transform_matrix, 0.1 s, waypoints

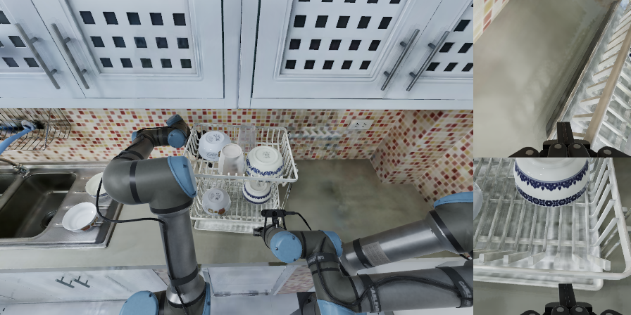R 281 -112 147, 56 -1 -83, -1 -100 0, 0. L 659 141 107, -18 -53 -83, -80 -41 44, 0. Camera -90 40 979, 68 -3 -73, -3 -100 2
right matrix: 0.827 -0.013 0.562 0.281 -0.009 -1.000 -0.009 -0.112 0.562 0.002 -0.827 0.147; gripper: 0.000
left matrix: 0.572 -0.800 -0.184 0.659 -0.744 -0.411 -0.526 0.141 0.345 0.437 -0.830 0.107; gripper: 0.000

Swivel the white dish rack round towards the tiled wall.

right matrix: 0.835 -0.013 0.550 0.285 -0.010 -1.000 -0.010 -0.116 0.550 0.003 -0.835 0.145
left matrix: 0.571 -0.799 -0.186 0.655 -0.745 -0.410 -0.527 0.135 0.345 0.439 -0.829 0.103
